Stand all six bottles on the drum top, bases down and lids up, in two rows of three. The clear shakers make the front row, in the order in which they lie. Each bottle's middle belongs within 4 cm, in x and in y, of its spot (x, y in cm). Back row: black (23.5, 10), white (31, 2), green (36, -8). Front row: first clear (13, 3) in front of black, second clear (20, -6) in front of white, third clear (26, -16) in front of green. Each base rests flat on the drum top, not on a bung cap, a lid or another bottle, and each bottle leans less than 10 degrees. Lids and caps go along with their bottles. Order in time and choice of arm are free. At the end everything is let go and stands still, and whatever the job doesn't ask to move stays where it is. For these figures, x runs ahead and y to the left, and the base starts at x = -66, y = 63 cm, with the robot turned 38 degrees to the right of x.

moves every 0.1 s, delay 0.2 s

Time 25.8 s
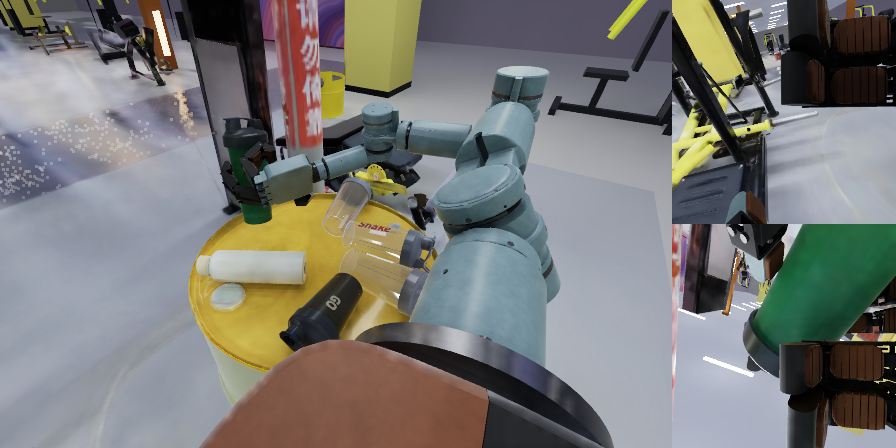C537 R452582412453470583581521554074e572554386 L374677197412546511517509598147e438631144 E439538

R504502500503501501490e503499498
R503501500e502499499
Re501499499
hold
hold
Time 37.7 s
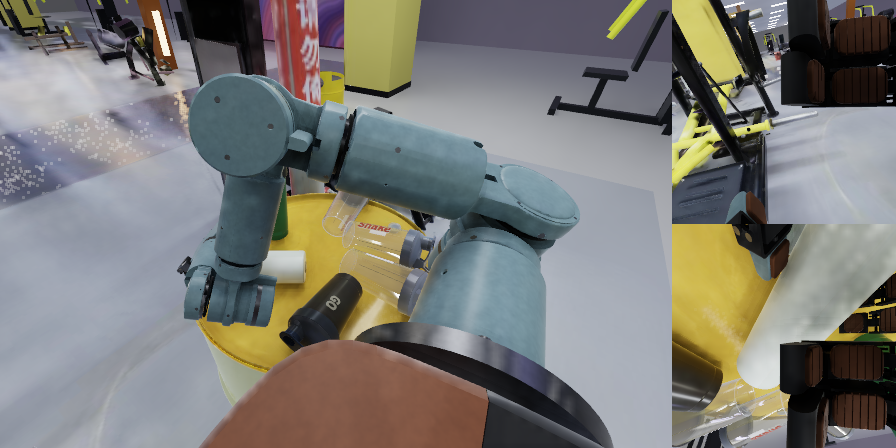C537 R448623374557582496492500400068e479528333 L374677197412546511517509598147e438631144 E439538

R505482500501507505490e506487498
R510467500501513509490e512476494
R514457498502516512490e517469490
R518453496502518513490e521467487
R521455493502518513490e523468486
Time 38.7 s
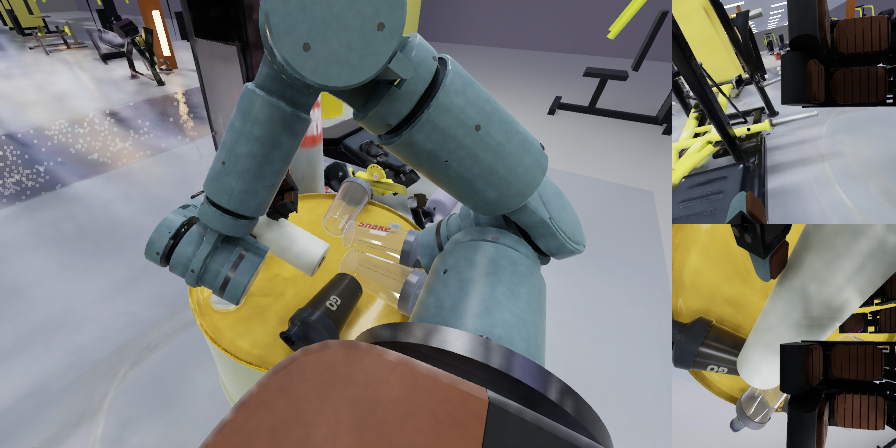C537 R463593371524595481450495413068e493507325 L374677197412546511517509598147e438631144 E439538

hold
hold
hold
hold
hold
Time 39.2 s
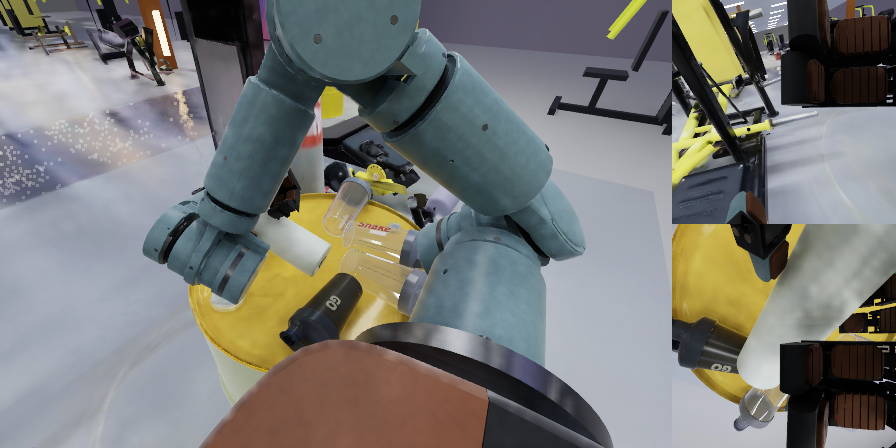C537 R463592371523596481450495414068e494506324 L374677197412546511517509598147e438631144 E439538

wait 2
Re499500500
R500501501501502502490e498502500
R499502502503504506490e496503501
R498503503503505507490e495504501
R498504505504506508490e495505502
R498504506506507511490e493507502
R498503507506507512490e493507503
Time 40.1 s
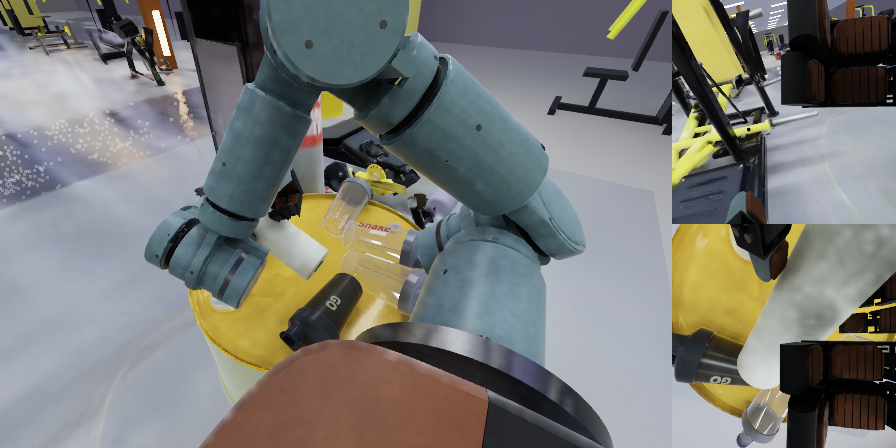C537 R463593372513598484445493417067e493508325 L374677197412546511517509598147e438631144 E439538

R498503508507507513490e493508503
R499502508508508514490e492509503
R499500509509508514490e492510503
R499499510510508514490e491511503
R500498509510507514490e492511503
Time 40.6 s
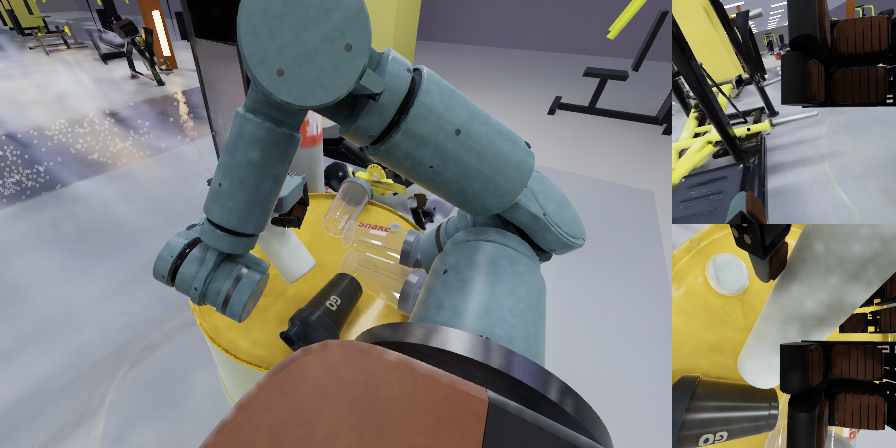C537 R461594376484599498435488425067e488513326 L374677197412546511517509598147e438631144 E439538

R500496508510506514490e492510502
R501494508511505514490e493511502
R501494507511504513490e493511502
R502494506511504512490e493511502
R502493505510503511490e494510502
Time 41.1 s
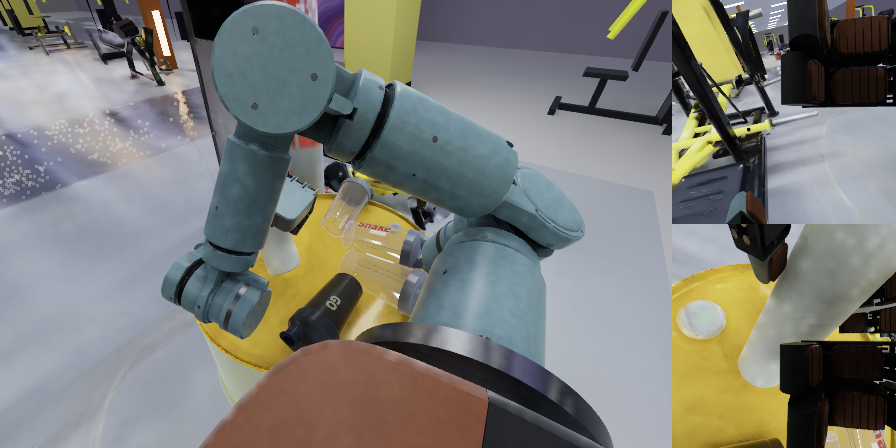C537 R461591382456587522431483430067e484519328 L374677197412546511517509598147e438631144 E439538

R501493503509502509490e495508501
R501493502508502508490e495508501
R501495502506501506490e497506501
R501497501504501504490e498504500
R501498500502501502490e499502500
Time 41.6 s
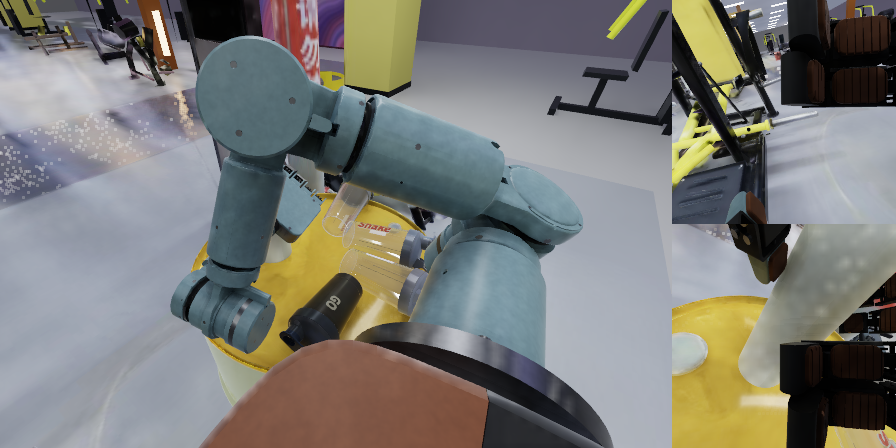C537 R461587384442572539431482430067e481523328 L374677197412546511517509598147e438631144 E439538

Re500501500
hold
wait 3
R498503501501500501490e497506500
R495514503504499501490e490520501
R492525504507499501490e484536501
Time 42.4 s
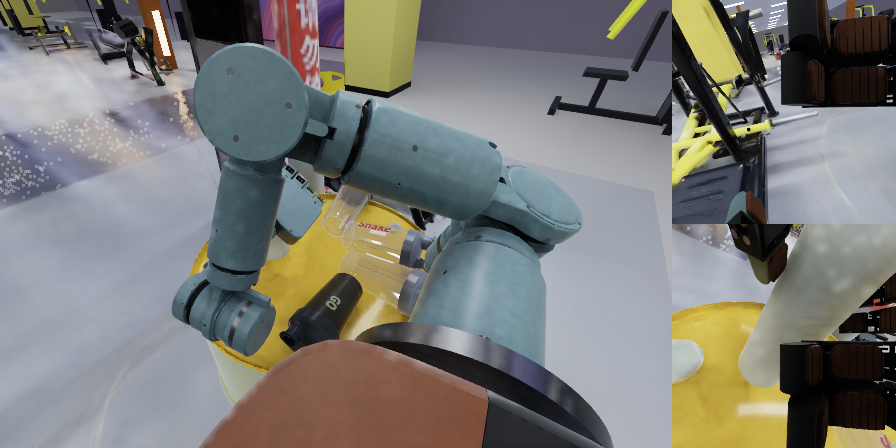C537 R462587384440568542430482431066e480526328 L374677197412546511517509598147e438631144 E439538

R491531502507498502490e483543500
R492530499506497502490e487540499
R495521498504498500490e492527499
R498509499e497511499
hold
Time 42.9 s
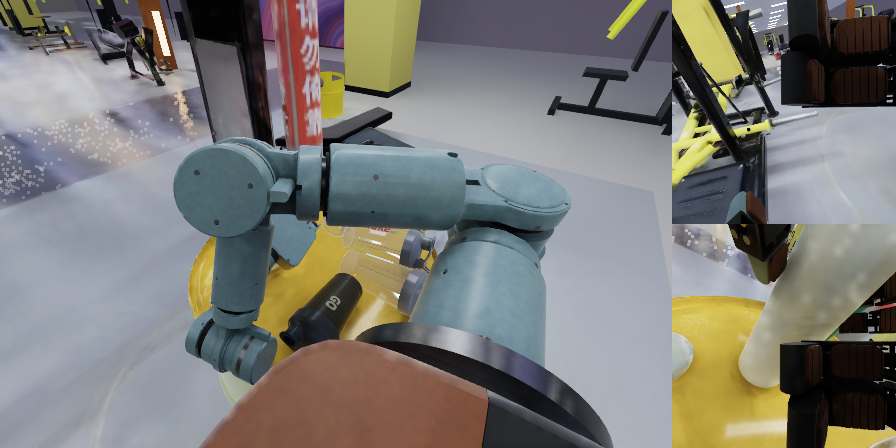C537 R458599385436561547433487427066e474542329 L374677197412546511517509598147e438631144 E439538

hold
hold
hold
R500500500500500500540
R500500500500500500540
R500500500500500500540
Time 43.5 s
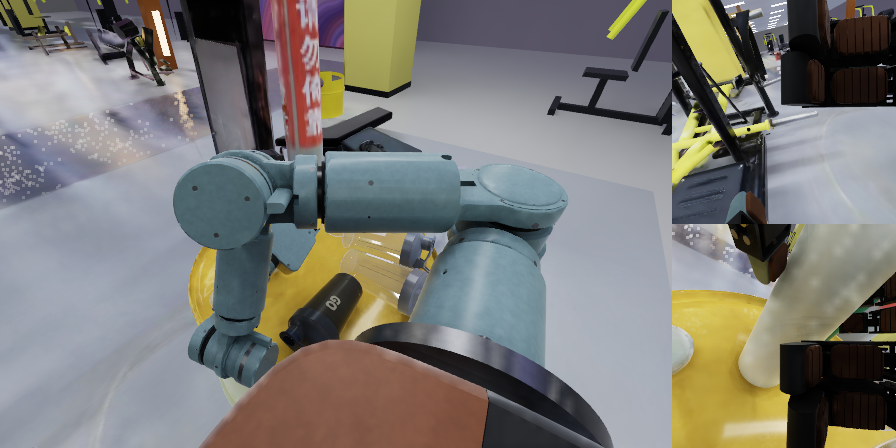C537 R457601385436561547434488426067e473545328 L374677197412546511517509598147e438631144 E439538

R500500500500500500537e501501505
R500500499500500500527e501501505
R501501500499500500509
hold
hold
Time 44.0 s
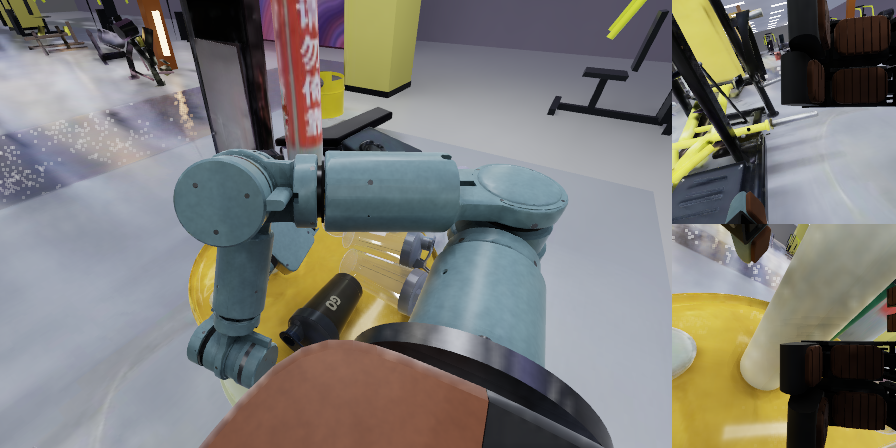C537 R457600384436560547434488426128e473544329 L374677197412546511517509598147e438631144 E439538

R504499494500501501500e501498500
R515496481498502503500e502491496
R524490468496501504500e505482493
R525484462496499504500e506478491
R521482466498498503500e506481490
R513487478e504488493
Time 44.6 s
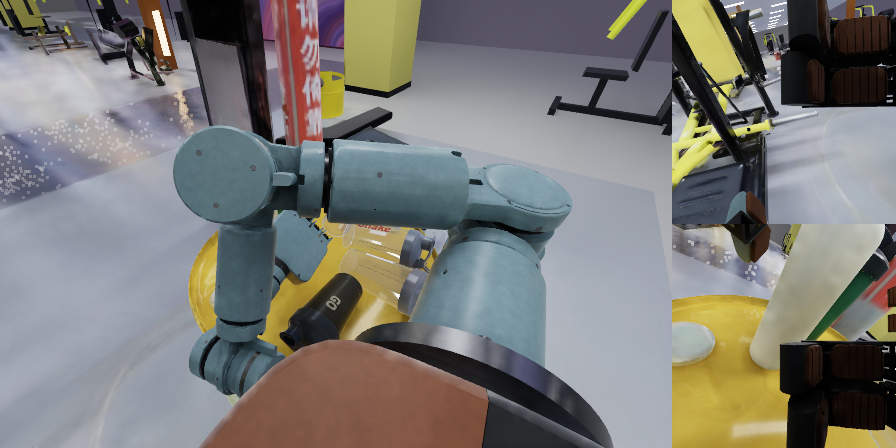C537 R465597375434558547433482428129e474540327 L374677197412546511517509598147e438631144 E439538

R504495492e502495498
hold
hold
hold
hold
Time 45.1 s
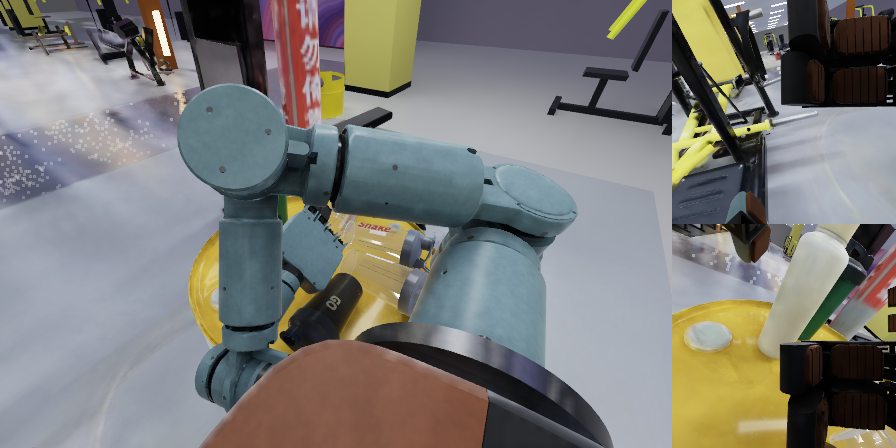C537 R470593367432557546434480427129e476535325 L374677197412546511517509598147e438631144 E439538

R504497503499502500500e502494503
R515488512497510498500e507483510
R528478520493520497500e515469518
R538474519489526499500e523459522
R543475512484528501500e531455523
R541480501479526503500e537456522
R533485492478521505500e538461518
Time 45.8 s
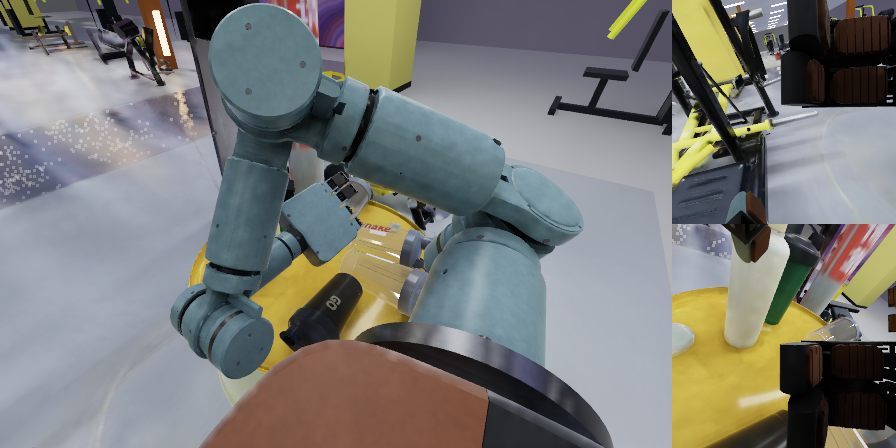C537 R484584374452568555414476455129e483522332 L374677197412546511517509598147e438631144 E439538

R523489489481515506500e533471513
R512493492488509505500e522483508
R504497497496503502500e508494503
hold
hold
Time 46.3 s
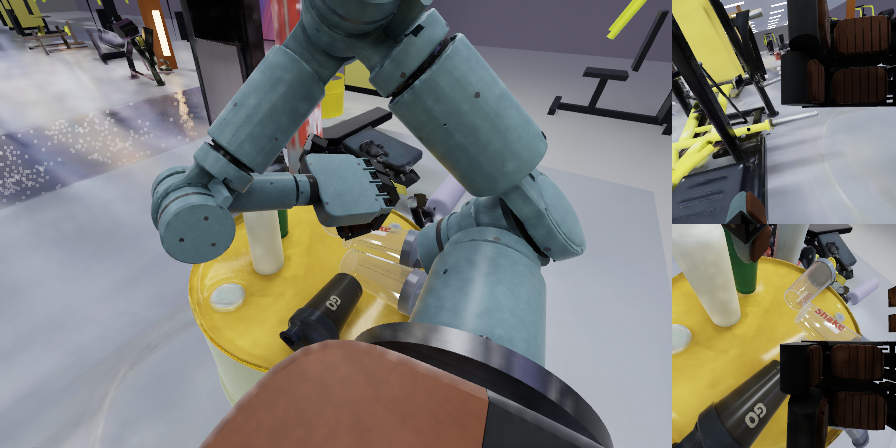C537 R497578371462582543408462492129e499506340 L374677197412546511517509598147e438631144 E439538

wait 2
R499507495496500500500e499503505
R498525482484502499500e497511520
R497542464469504499500e497522536
R496547448458506500500e499531548
R494539438453509501500e503540553
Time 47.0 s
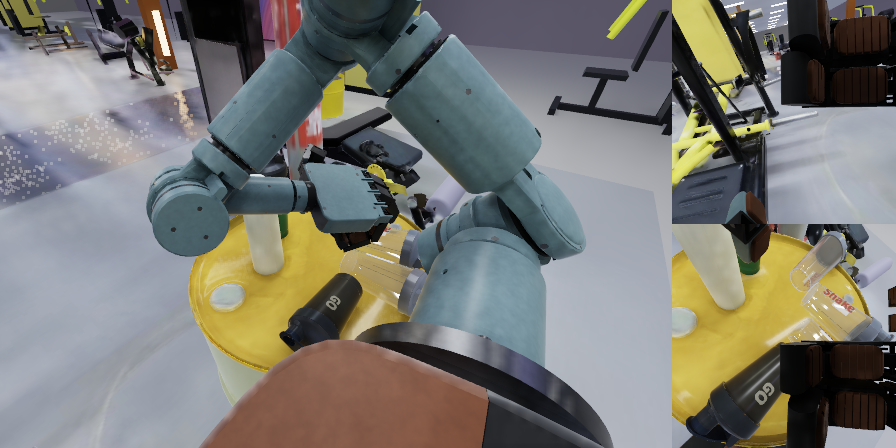C537 R497586365464589528407462501129e499510346 L374677197412546511517509598147e438631144 E439538

R489525437452511503500e508545551
R485510445455513504500e513545546
R483498459462514505500e516541537
R484493474471512505500e516531527
R490494488483508503500e511518515
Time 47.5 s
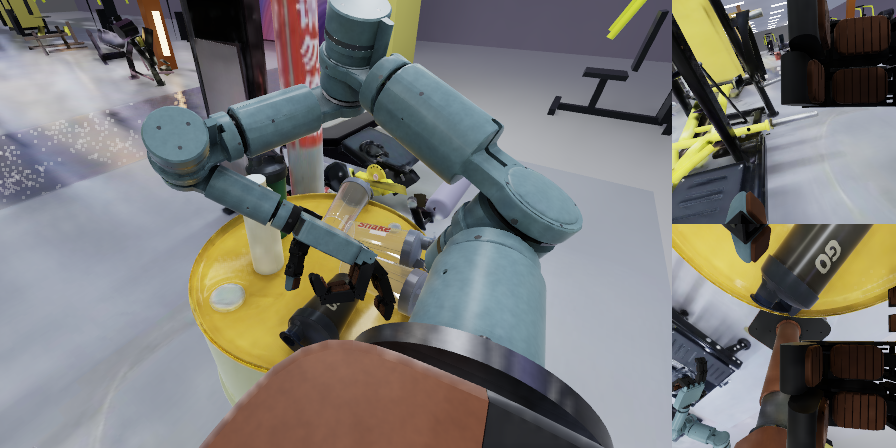C537 R491600333458580457414478546129e501530371 L374677197412546511517509598147e438631144 E439538

R497497497494503501500e505506506
hold
hold
hold
hold
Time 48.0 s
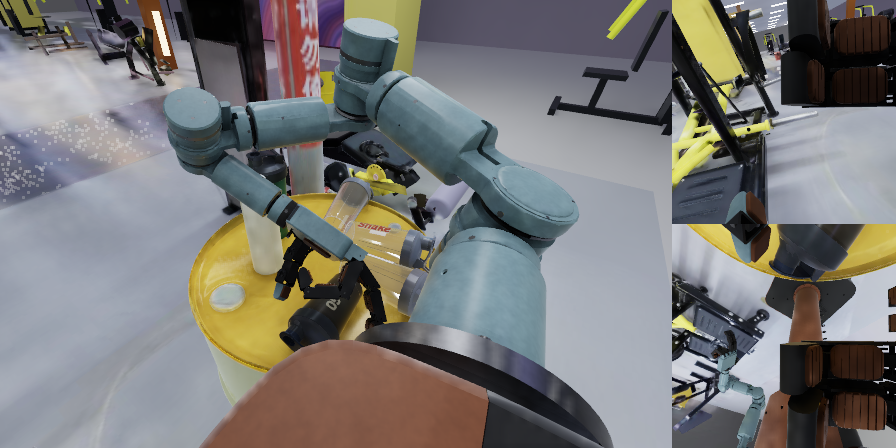C537 R488598328450567445419487557129e505538377 L374677197412546511517509598147e438631144 E439538

R498506501e499503500
R495521504501499502500e496511501
R492536508502498503500e494520502
R493542510503497503500e493524502
R495539508502497503500e494523501
R498526505e497515501
R500510502e499506500
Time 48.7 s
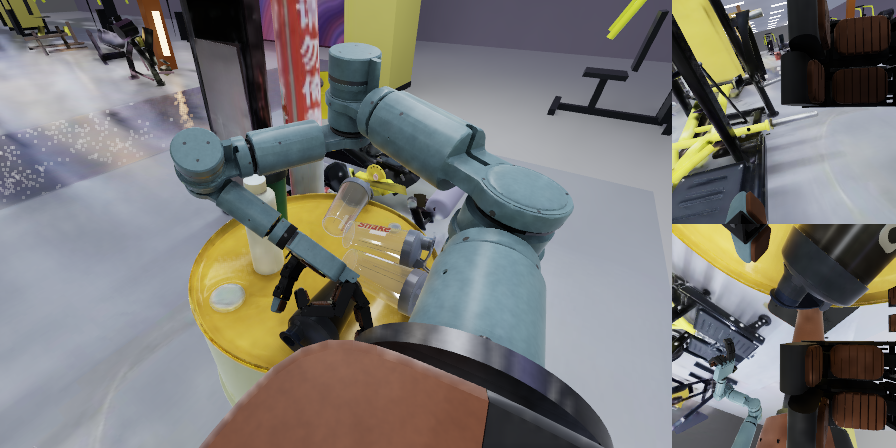C537 R484613332449566446418481555129e503545378 L374677197412546511517509598147e438631144 E439538

hold
hold
hold
hold
R500499500501500500460
R500499500501500500460
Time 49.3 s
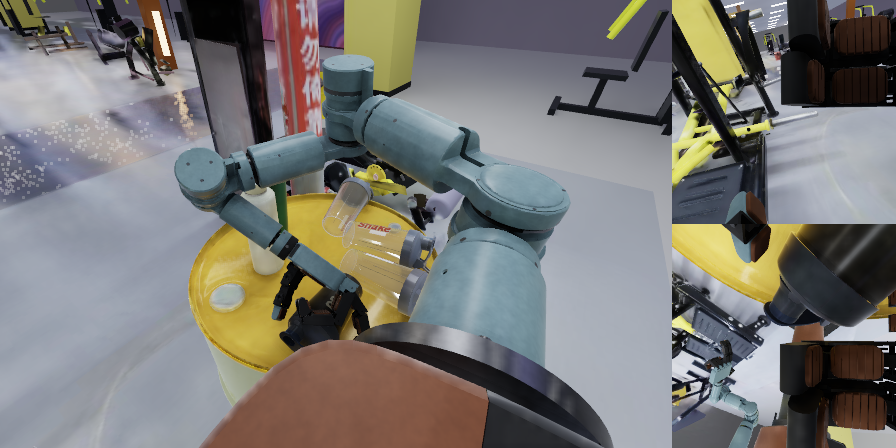C537 R484618332449566445418481553129e502549378 L374677197412546511517509598147e438631144 E439538

R500500500500500500460
R500500500500500500460
R500499500500500500460
R500499500500500500460
R499498501499501501460e503500502
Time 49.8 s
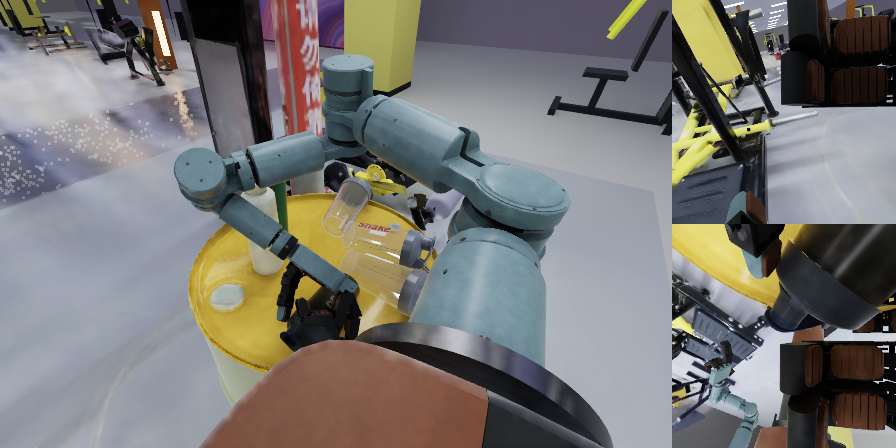C537 R484618332449566445418481553087e503549379 L374677197412546511517509598147e438631144 E439538

R495492503496505503490e511500508
R490484507493511507490e522500514
R485476513491516510490e534500519
R483469521489518512490e541501520
R484463528489520515490e548501519
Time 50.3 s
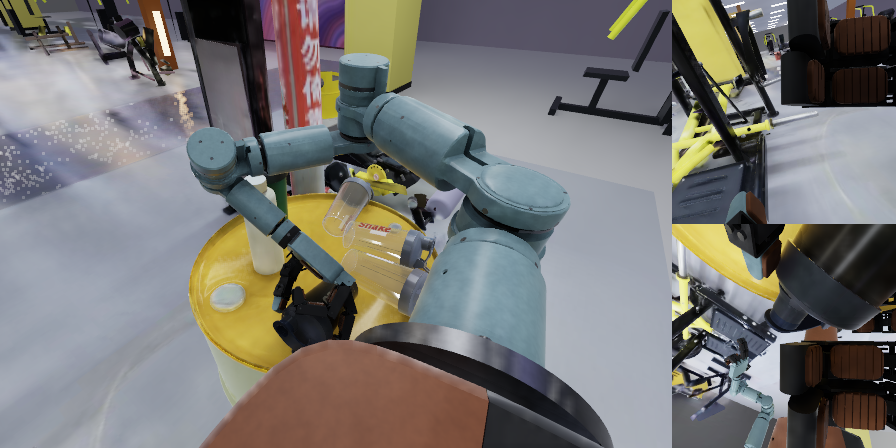C537 R481613334438558447426479564086e510549382 L374677197412546511517509598147e438631144 E439538

R487458535490522517490e554501517
R492456540491522518490e556501512
R498456542493521518490e554501507
R503458540495519517490e549502503
R507464535497516514490e542502499
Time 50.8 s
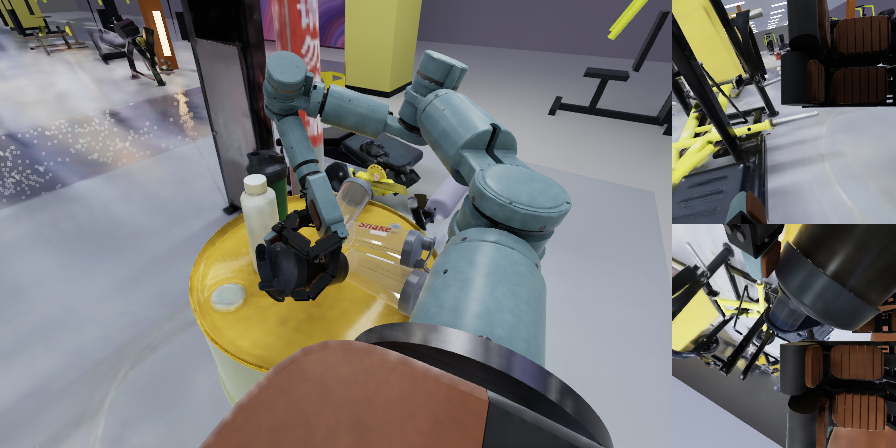C537 R474592352408526469463477590086e535550391 L374677197412546511517509598147e438631144 E439538

R508473527498512511490e531501498
R506484516499507507490e518501498
R503494506e506500499
hold
hold
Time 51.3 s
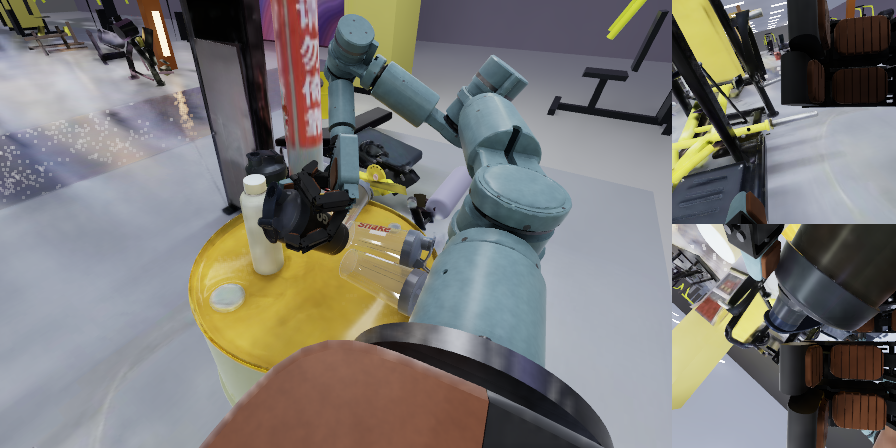C537 R476577366401505490489477597086e553551391 L374677197412546511517509598147e438631144 E439538

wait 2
R498501498499499501490e499501500
R495503493496499504490e502504500
R491505488492500508490e507508500
R488508485488501511490e510511499
R487510485487502513490e512511498
R488511488487504514490e514510497
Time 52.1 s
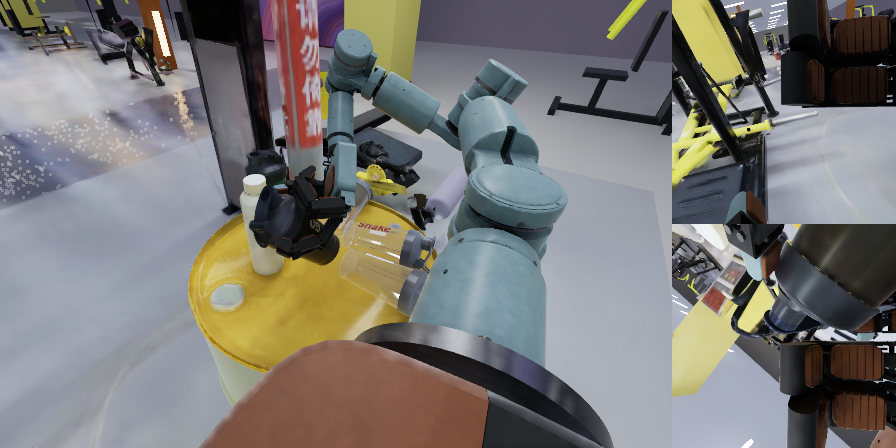C537 R473578362401493489490485598086e555553391 L374677197412546511517509598147e438631144 E439538

R490512492488507514490e516509496
R491513496491509513490e517507496
R494514499493510511490e516504495
R497515502495510509490e514501495
R499515504497509507490e511499496
